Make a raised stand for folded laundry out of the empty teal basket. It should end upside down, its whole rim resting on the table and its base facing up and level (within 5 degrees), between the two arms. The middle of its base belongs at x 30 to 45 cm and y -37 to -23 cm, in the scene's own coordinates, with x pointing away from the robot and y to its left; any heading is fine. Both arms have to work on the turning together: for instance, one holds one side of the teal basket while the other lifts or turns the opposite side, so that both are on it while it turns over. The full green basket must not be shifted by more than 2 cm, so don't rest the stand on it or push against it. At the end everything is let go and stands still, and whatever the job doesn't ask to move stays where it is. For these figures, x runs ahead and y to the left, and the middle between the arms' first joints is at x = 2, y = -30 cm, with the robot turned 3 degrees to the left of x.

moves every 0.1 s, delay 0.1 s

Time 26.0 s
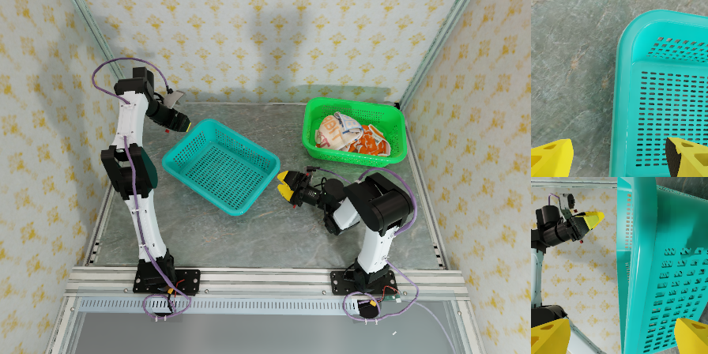C560 R513708366412505548506600500068 L429699417536590526585480450060

R497510483493505494500 L500518492492502503500
R498509487494505494500 L500518492492502503500
R498511489494505495500 L500519492492502503500
R499512491494504495500 L500518492492502503500
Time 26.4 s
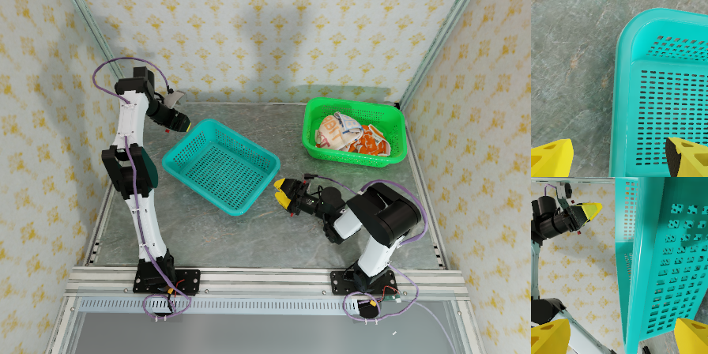C560 R511708359413507549507600499068 L429699417536590525584481450060

R500512494494504495500 L501516493493502502500
R500510494495503495500 L501511495495501501500
R499509493495503496500 L500503498
R498510491495502495500
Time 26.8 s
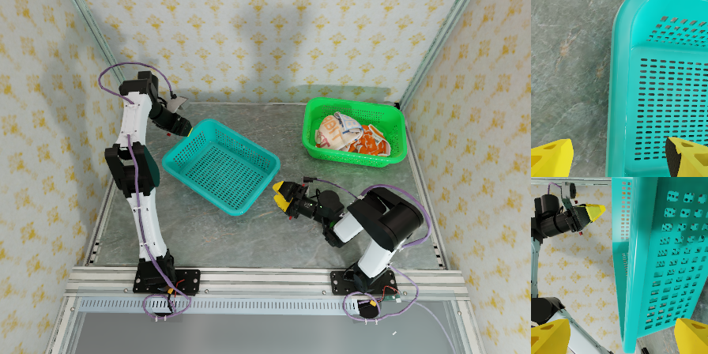C560 R510708358414509551509600498068 L429704415534592519584479450060

R498511492495502495500 L499498501
R500510495495502496500
R502510497495502496500
R502511497495502496500
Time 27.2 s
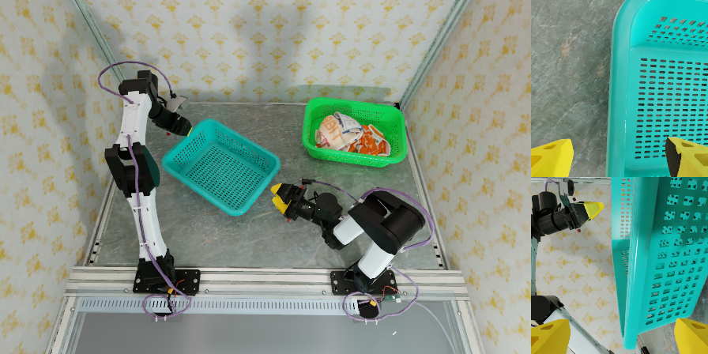C560 R509708356415509551509600498068 L429703415534592519584479450060

R502510497495501496500
R501509497495501496500
R501508498496501497500
R501508498496501497500
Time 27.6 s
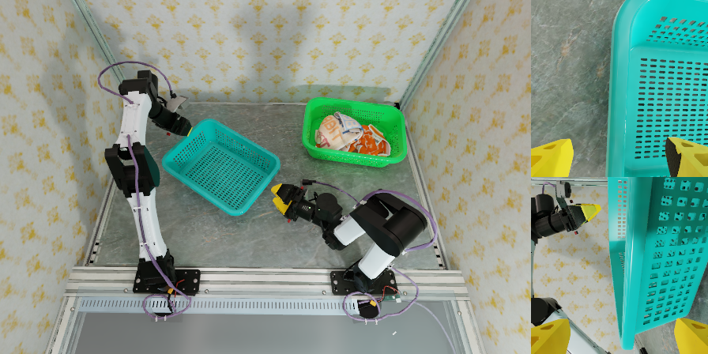C560 R509708355415511552511599496068 L429703415534592519584479450060

R501508499497500498500
R501505499
hold
hold
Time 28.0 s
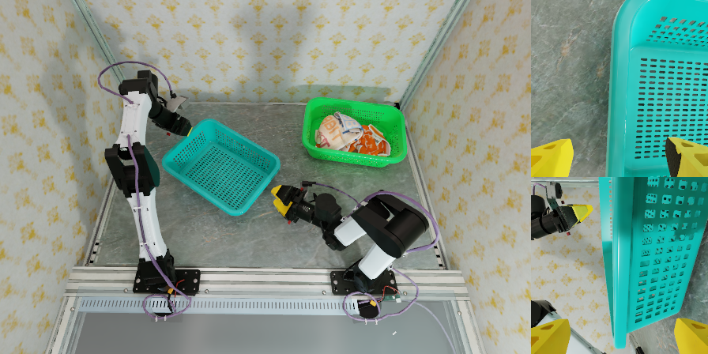C560 R509711355416515552513599493068 L429703415534592519584479450060

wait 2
R495500503500501501500
R490502505500502501500
R482503509501504502500
R477501514502506503500
R480492517504506505500
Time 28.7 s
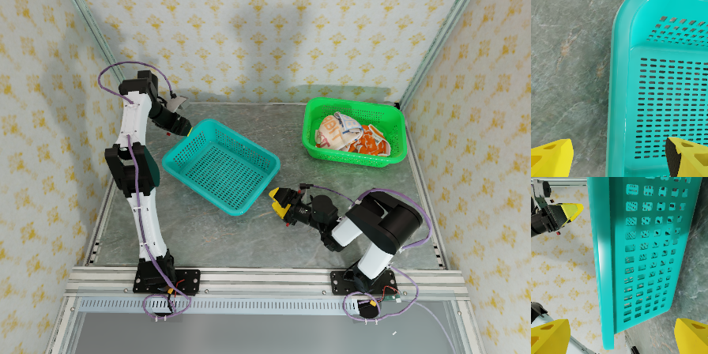C560 R507715354417519552516598490068 L429703415534592518584479450060

R482487519505507506500
R484487519505507506500
R484490516505505506500
R487491514504504505500
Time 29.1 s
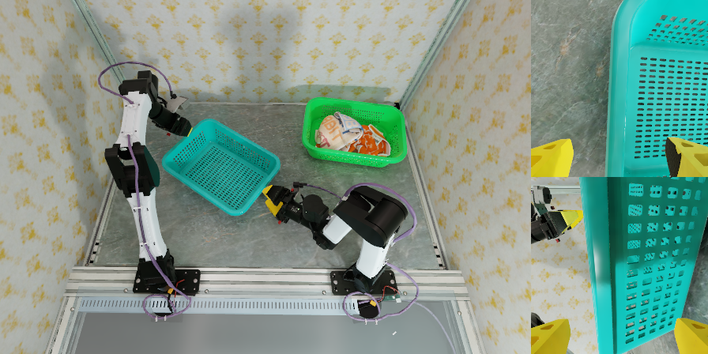C560 R502715357419517556514599491068 L429703415534592518584479450060

R489490513503503505500
R489489511503502504487
R489490510503501504486
R491493507502501503478
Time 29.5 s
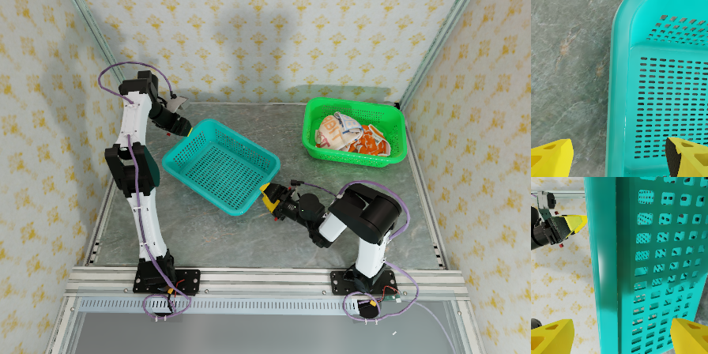C560 R500714360420515558513599492059 L429703415534592518584479450060

R493496506502501503485
R493495505502501503482
R494495506502501503489
R494492506502501503495
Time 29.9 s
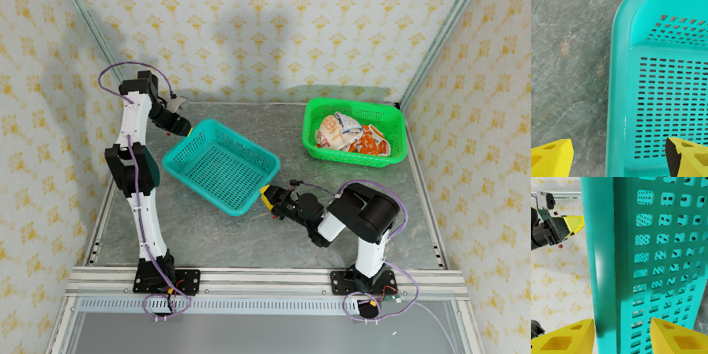C560 R499715360420514558512599492033 L429703415534592518584479450060

R495495504
R497496502
R498498501
R500499501501500501469
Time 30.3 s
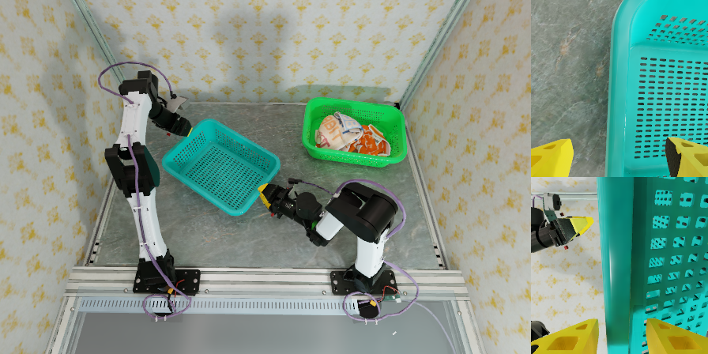C560 R498713361420512559511599494031 L429703415534592518584479450060

R500499501501500500469
R500502500500500499487
R501505500499500498487
R501504500499500498487
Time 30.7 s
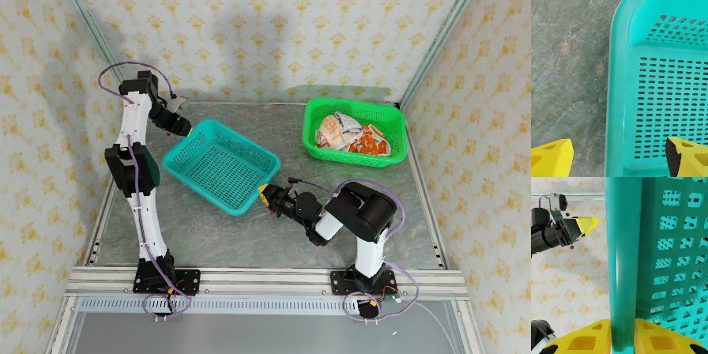C560 R498712362420510559508600495014 L429703415534592518584479450060

R501501500498499497490
R500497500497498496490
R500496500497496496490
R500497498497493495490
R499499497498492496490
R499501495498491497490
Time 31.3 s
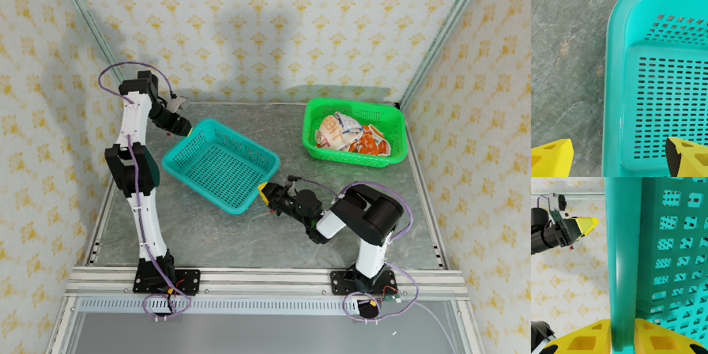C560 R498710362420512558510599494014 L429703415534592518584479450060

R498502494498492497490
R498502492498492497490
R497502491498493497490
R497502491498493497490
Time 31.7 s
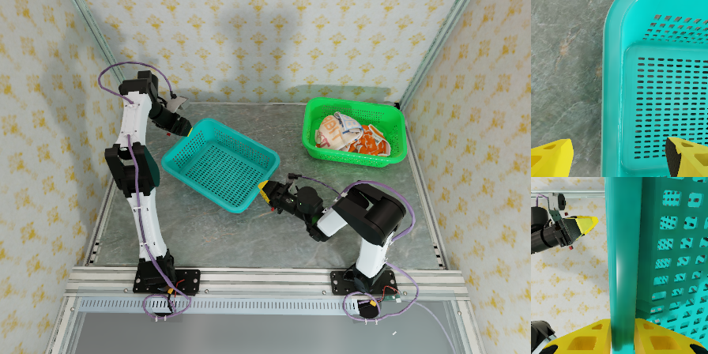C560 R498710363419512557511599494014 L429703415534592518584479450060

R497503491498494497490
R498504493499495498490
R499505495499497498490
R500505498
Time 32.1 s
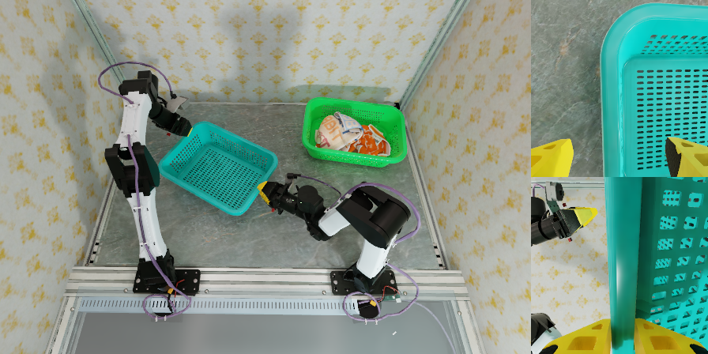C560 R497709362416513553512599494014 L429703415534592518584479450060

R500505499
R501505499
R501505500
R501505500
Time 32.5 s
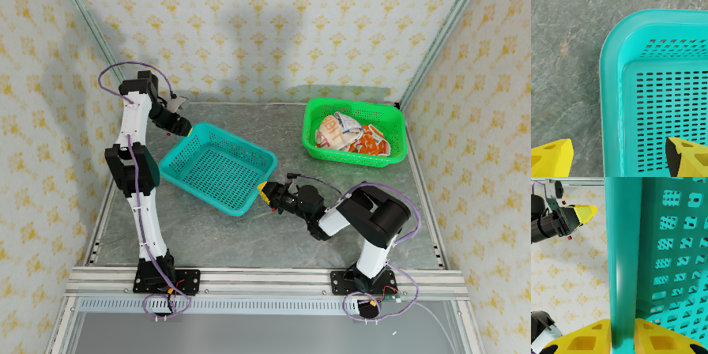C560 R497709362416513552512599494014 L429703415534592518584479450060

R501505500
R501505500
R502504501
R502504501
R501504500
R501504500
R501503500
R501503501
R501503500
R501503500
R501503500
R501502500
R501502501
R501502501
R501502500
R501502500
R501502500 L503506503
R501502501 L505513506
R501502501 L508524511
R501502500 L511531516
R501502500 L514533518
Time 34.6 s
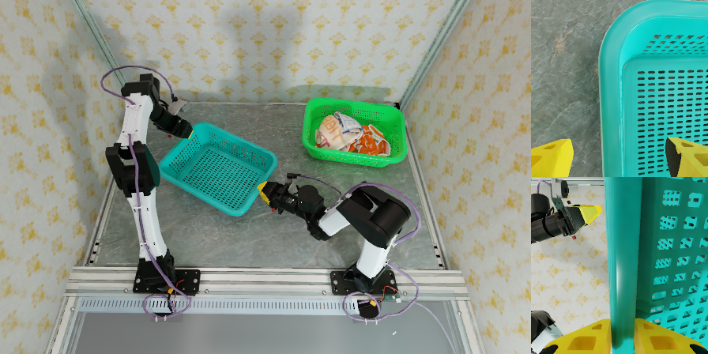C560 R497709362416513552512599494014 L429707414535592516584477451060

R501502500 L514530518503499501500
R501502500 L510519517504499501500
R501502500 L507511515505499501500
R501502500 L504505513505499501495
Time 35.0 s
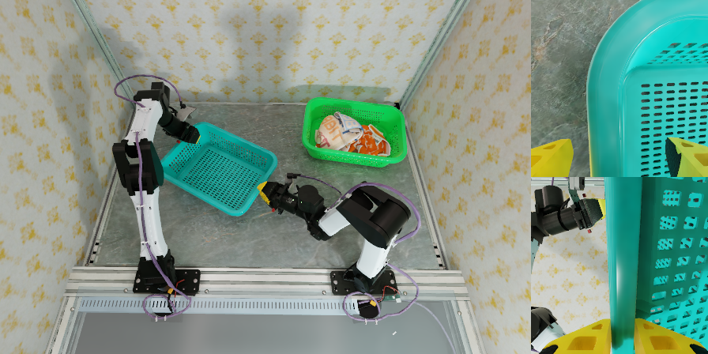C560 R497709362416513552512599494014 L434718417535593514584476451060

R501502500 L503503509504499501495
R500502500 L503500508503500502493
R500502499 L503499507503500502493
R500502499 L503498506503500502493
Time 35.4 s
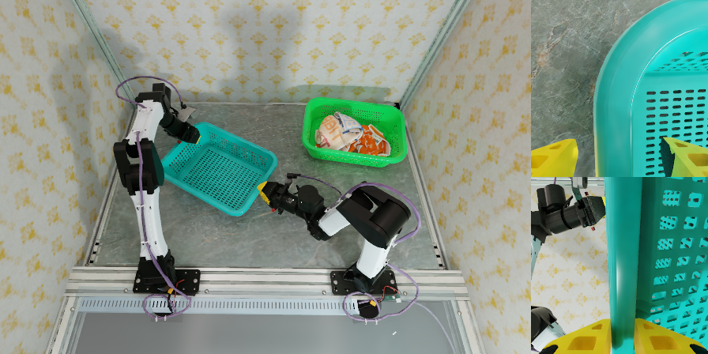C560 R497709362416513552512599494014 L434719418535592516584476451052

R501502500 L502498506503500502493
L502499506503500502493
L501499505502500502493
L500499503502500501493
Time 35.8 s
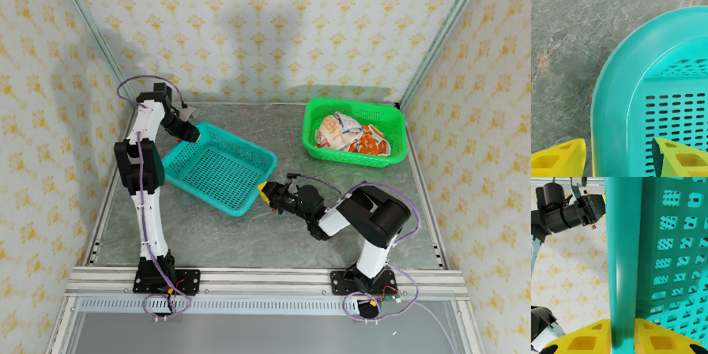C560 R497709362416513552512599494014 L435719419535592517584477451043

R500502499 L498499502501500501493
L497499501501500501493
L498500500
L498499500
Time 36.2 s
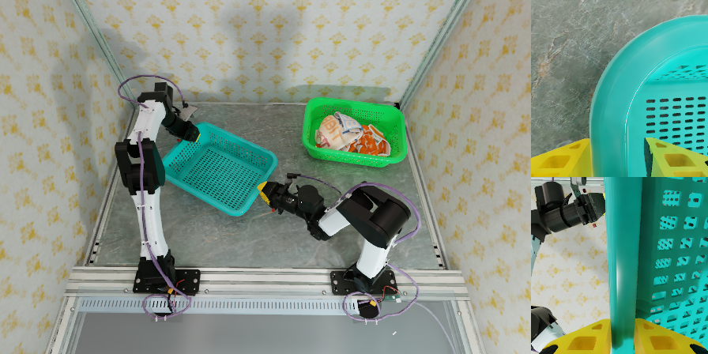C560 R497709362416513552512599494014 L435719420535592518584478450032

hold
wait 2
L499499499500500500495
L499499499500500500495
L499499499500500500493
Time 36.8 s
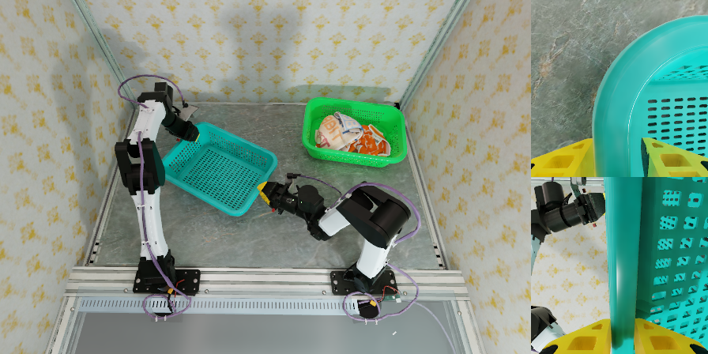C560 R497709362416513552512599494014 L435719420534592518584479450029

L499499500500500500493
L499499500500500500493
L500498500500500500493
L501498500500500500493
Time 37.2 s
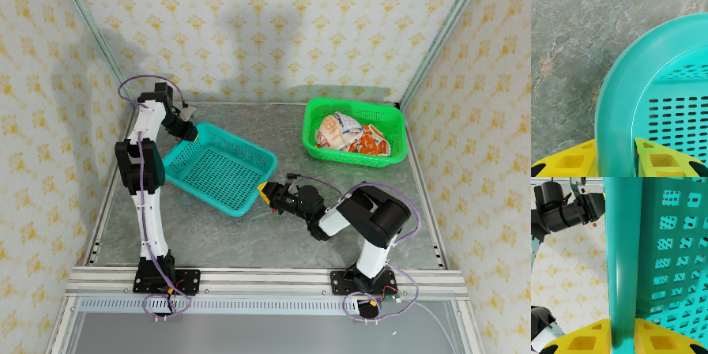C560 R498710361416514552512599494014 L435720420534592518584479451018

L501498499500500499493
L501498499500500499495
L501498499500500499495
R500495500502500499490 L502492499502500498506
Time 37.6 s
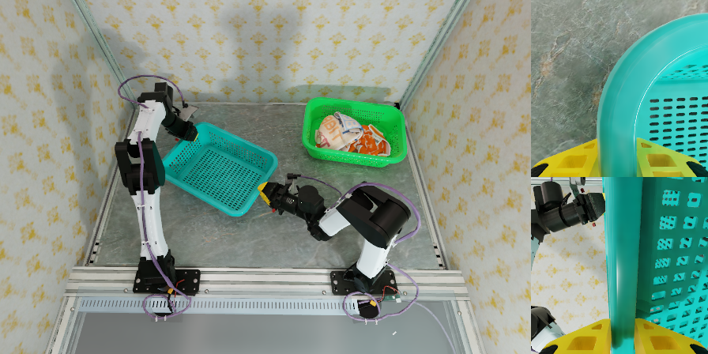C560 R498710361416514552513599494014 L435720420534592518584479451017

R500491499504500498490 L502487498504500497500
R501484498509499495490 L503475497509500494500
R502475496514499494490 L504464496513499492500
R503466495519499492490 L505450496517499491500
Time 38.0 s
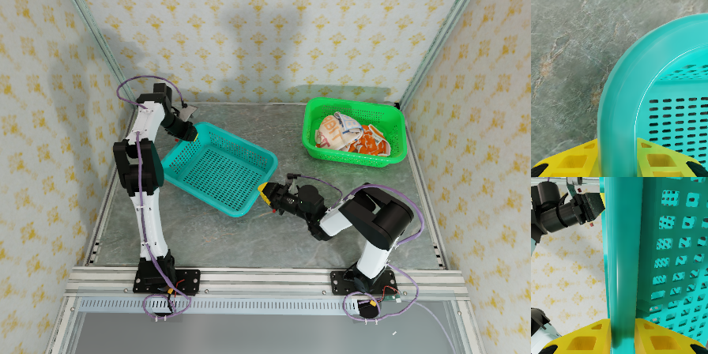C560 R498709361416516552516599496014 L435718419536591521584478451017

R504459495523499492490 L506439497520500490500
R504454496526499492490 L506431497522501490500
R504452496528499493490 L506425499524502490500
R503452496528499493490 L506424498525502491500
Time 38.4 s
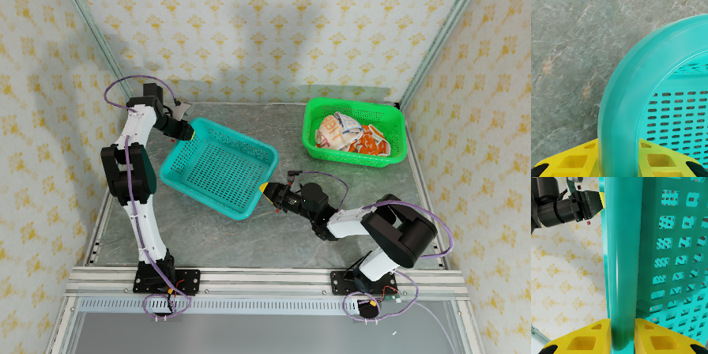C560 R500702358416517552528595515014 L435708415543585531584475451016

R502452496528498494490 L505427497525502491500
R502452495528497494490 L504429496525502491500
R501451495528497495490 L504429497526501490500
R501449495529496495490 L504429497527501490500
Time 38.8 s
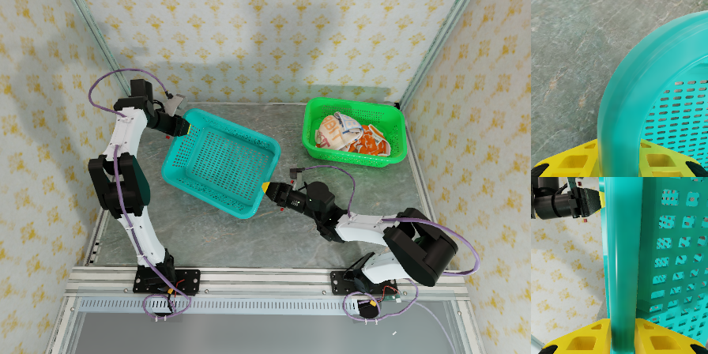C560 R502694356416514553538584538014 L436694411548577542582477447016

R500447495529495496490 L503428497527501490500
R501448496530495495490 L503428496528501490500
R501449495530494495490 L503430495528501490500
R502451493530493494490 L503433493527500489500
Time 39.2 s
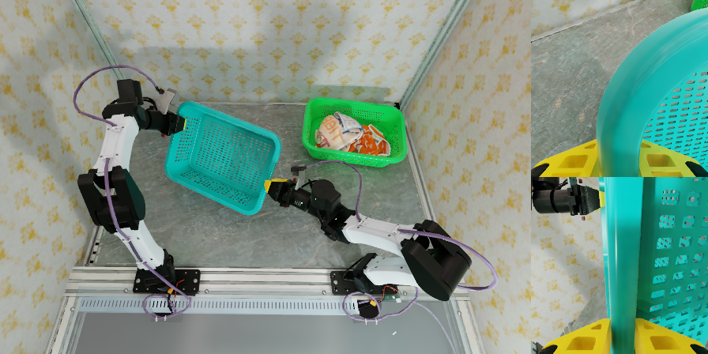C560 R503688355416511554545571554014 L436683409553567552581480444016

R501451491531492493490 L503435492526500489500
R501452491531492493490 L503436491526500489500
R501453490531492492490 L503438490526500489500
R502456490531492491490 L502440489526499489500
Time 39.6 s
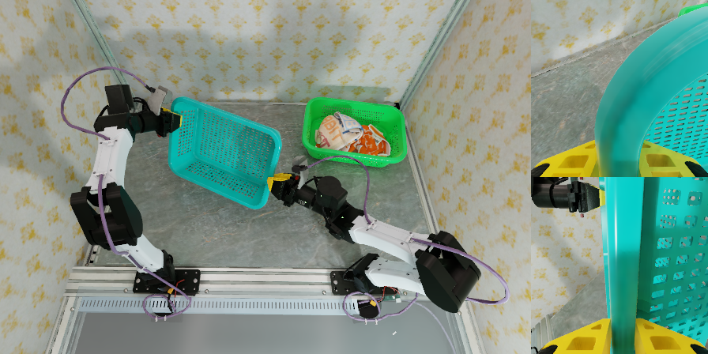C560 R506680354416509554551549571014 L436672404557551564579485441015

R503456490532492491490 L502442488525499489500
R504457491533492491490 L502444488525499489500
R504458492534492491490 L502445487525499489500
R504459492534492491490 L502448486524499489500
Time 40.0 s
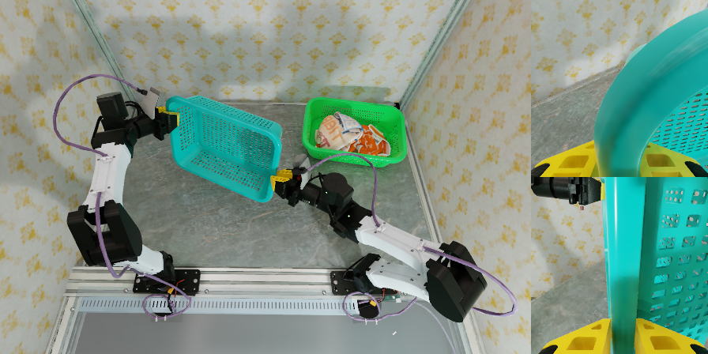C560 R508677354415510552553528580014 L436665401560537571579490439015

R505458493535493491490 L501449486524499488500
R506457494536493492490 L501452485524499488500
R507457494536493492490 L501454485523499488500
R508457495537493492490 L501456484523498489500
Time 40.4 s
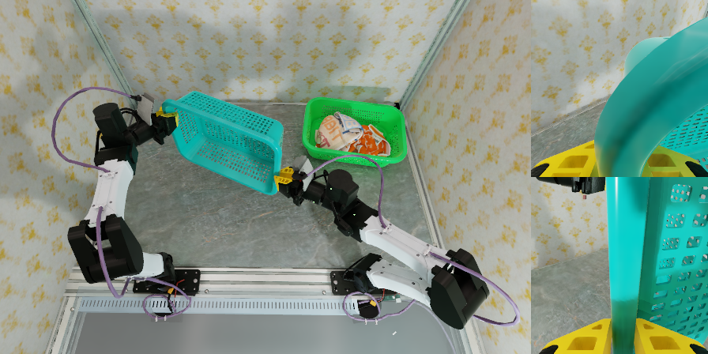C560 R510675353414512550551500586014 L437659396562518577578496438016

R508455496538494493490 L501457484523498489500
R509455497539494493490 L500460484523497488500
R509454497540494493490 L500463485523497488500
R510454499541494493490 L501465485523497488500
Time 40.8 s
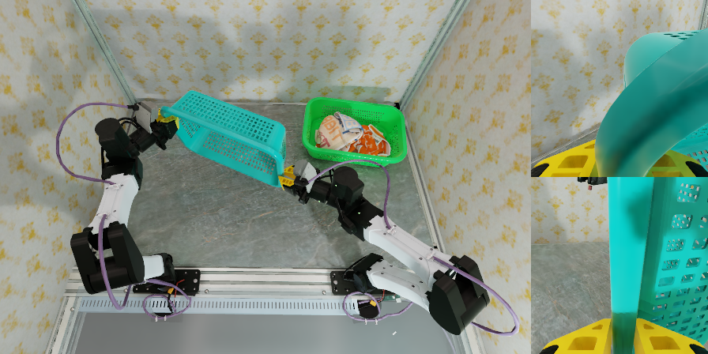C560 R513675354414513549545476586014 L439657393562501578578501438016

R510454499542494493490 L502466485523496488500
R510454499541494494490 L501467486522495488500
R509455498539495495490 L500469488520495488500
R507455498536495497490 L499472491517496488500
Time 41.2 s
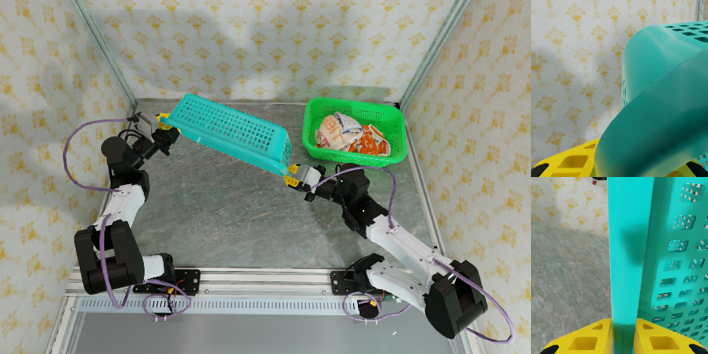C560 R517674355413514548537455581013 L440656390562487578579507438016

R506456498535496498490 L498478494515496488500
R507456500534496499490 L498484496513496487500
R506456500533497500490 L497487497510496487500
R505456499531497501490 L496487497508497488500
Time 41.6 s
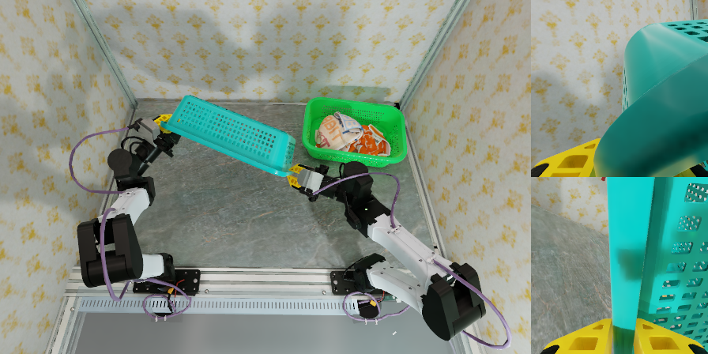C560 R519675355412514546529440574013 L442654387560473575580513441016

R502456498528497503490 L495486498506497489500
R501455498525498504490 L494487499503497490500
R501456498523498505490 L494490500501497490500
R501456499522499506490 L494491501500498490500
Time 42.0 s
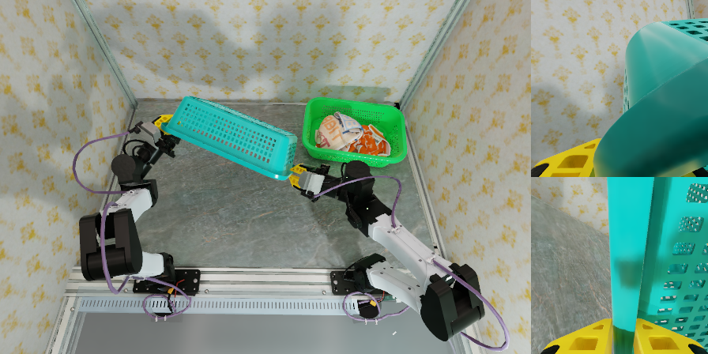C560 R520675355412514545525434570013 L442653386559467573580516442016

R501455499521499506490 L494492502499498490500
R501456500520500507490 L494493503498498491500
R501457500519500507490 L493496503497498491500
R500459500517500507490 L493499505495498492500
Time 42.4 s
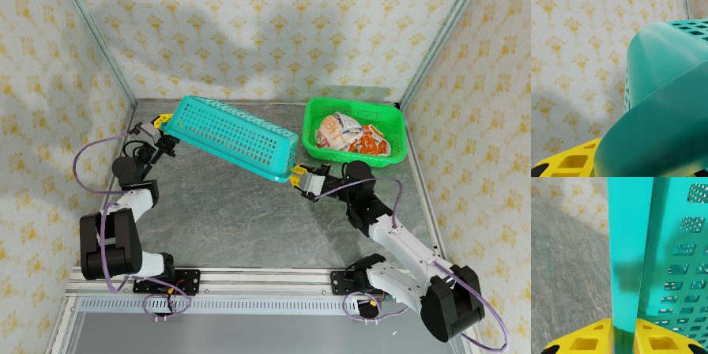C560 R520674355412513545524430568013 L442651385559463572581517443016

R499461500515499507490 L492501505494498493500
R499464500514500508490 L493504506494498494500
R500466500513500507490 L494504506494499495500
R500468500513500507490 L496505505495499496500
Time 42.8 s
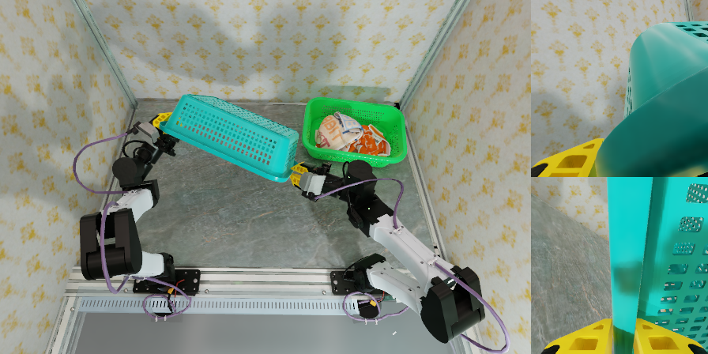C560 R520672355412512545524429566013 L442649385557460572581515443017

R499468500512500507490 L496505505495499497500
R499471500512500507490 L496505504496499498500
R499474501511500506490 L497505504496499499500
R499477501511500505490 L497505504497499500500
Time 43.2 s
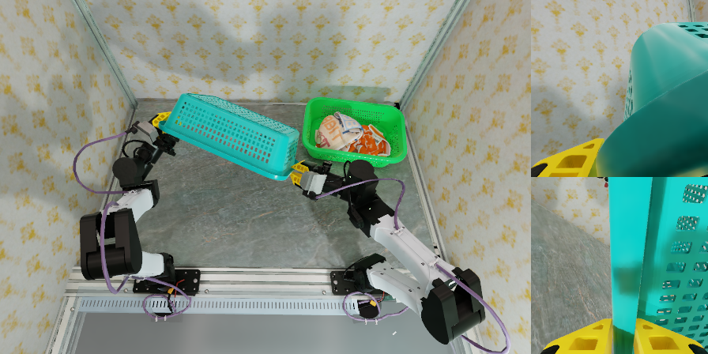C560 R520670355412509546526428565013 L442649385556460572582511443017

R499480500510499504490 L498506503497499501500
R500482500509500503490 L499506503
R500484500509500503490 L499505502
R500486500508500502490 L500505502
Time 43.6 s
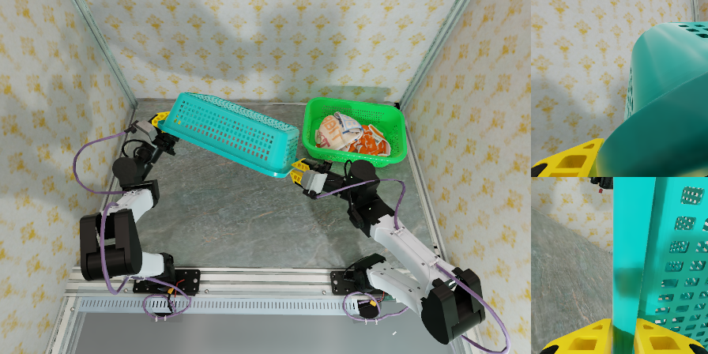C560 R520668355411506546527427563014 L441649386555460574582508443018

R500489500507499502490 L500504501
R500493500505499501490 L501502500501500503500
R500495499503499500490 L502501499502500503500
R500498499 L502500498503500503500
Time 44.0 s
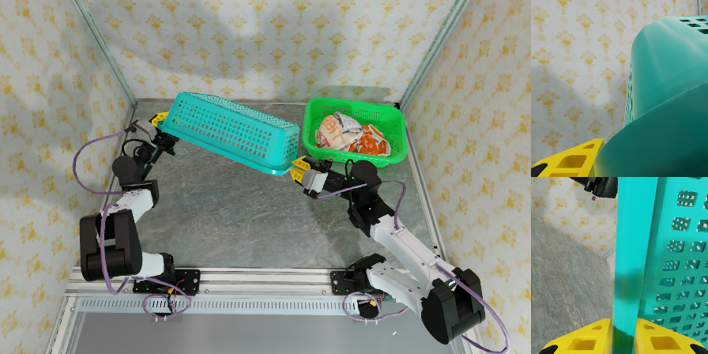C560 R520665355411502546529424559014 L441650387554462575582506444017

L502499498503501503500
L502499498503501503500
L502499498503501503500
L502499498502501502500
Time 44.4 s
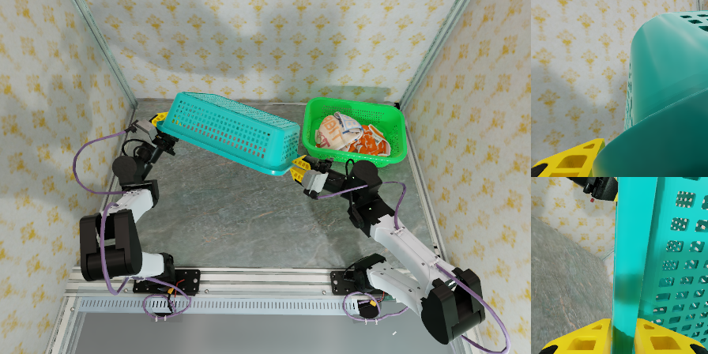C560 R520664355411501546528423557014 L441651387554462575583507444017

R500502500 L502499498502501502500
R500502500 L502499498502501502500
R500503500 L502499498
R499503500 L502498498
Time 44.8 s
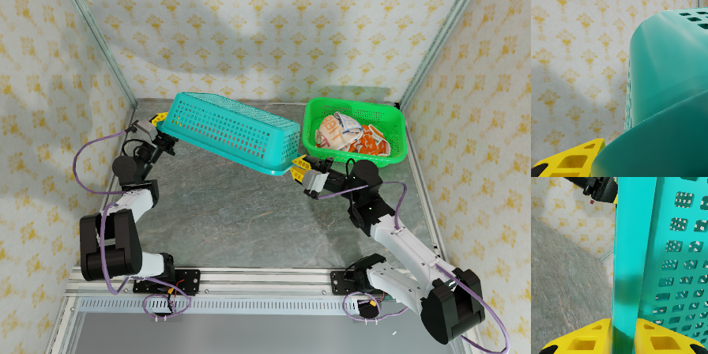C560 R520664355411501545528422556014 L441651387554463575583507444017

R500503500 L502497497
R500503500 L502497497
R500504500 L502497497
R500504501 L502498498
R500504501 L502498498
R500504501 L502498498
R500504501 L502498498501501501524
R500504501 L502498498501501501524
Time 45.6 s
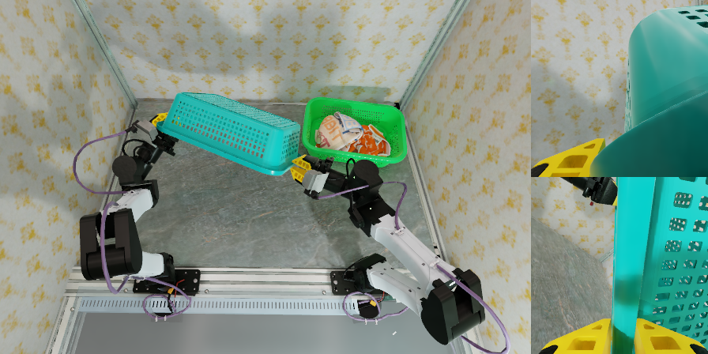C560 R520663355411501545528422556014 L441651387555463575583508444016

R500506501496501500488 L502497498502501501515
R499512502493501500488 L504496497503501501500
R499514502492501499488 L504496497503501501500
R499513503493501499490 L504495496503501502500
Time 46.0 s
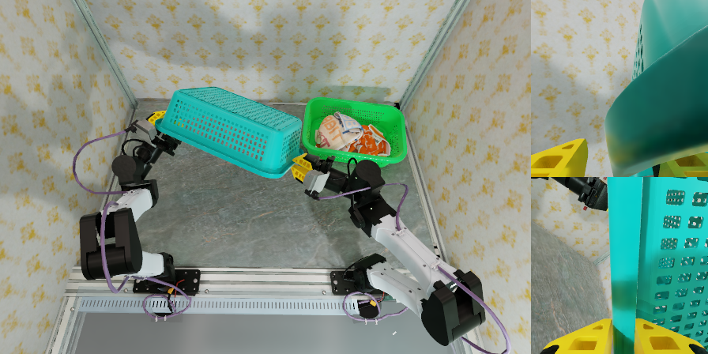C560 R520661355411498545528420552013 L440652388554464576583506444040

R500513503493501499490 L497500488503501502500
R500513503493501499490 L491504479503500501500
R500513503494501499490 L483509470501498501500
R499512502495501499490 L479507463500497502500
R500510502496501499490 L484499464502498503500
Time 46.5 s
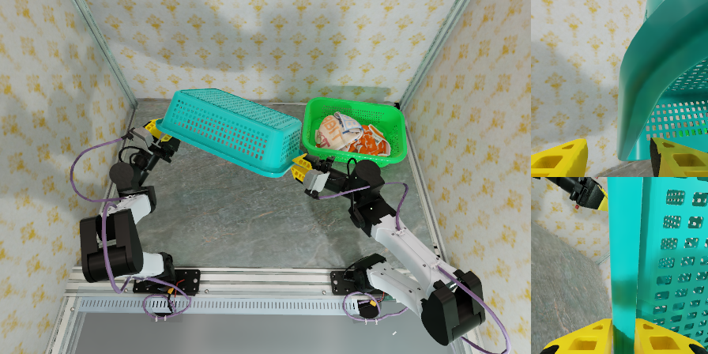C560 R520662355411499545529421555013 L435658384552467579584503446040

R500509501497501499490 L483496469498495504500
R501507502 L480500476492491503500
R501506501 L474502485488488502500
R501503501 L471508496484488502500
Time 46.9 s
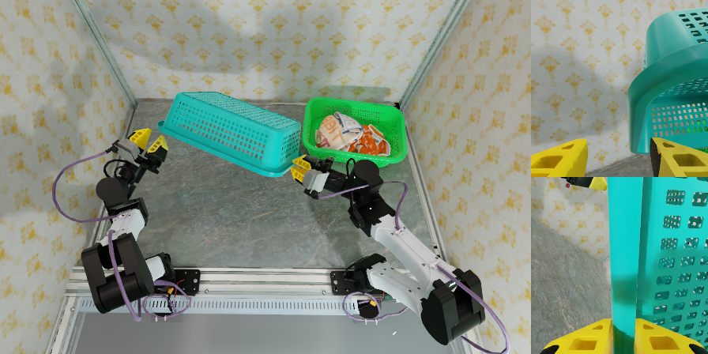C560 R520663355411500545528423557013 L428656375547468582588505452040

R502501500502500498490 L473514507483490500500
R504500500504500496490 L476509510485493500500
R507501499507500493490 L487501505492496501500
R510501498510500490490 L495495501497498503500
